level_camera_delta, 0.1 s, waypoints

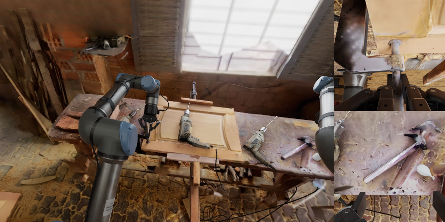R 877 704 629, 1 100 5, 99 0 -12, 88. L -83 828 629, -9 60 -80, 99 0 -11, 13. Camera 995, 2 71 70, 100 -3 0

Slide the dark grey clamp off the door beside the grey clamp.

R499500500501500500500 L496498500500500500487
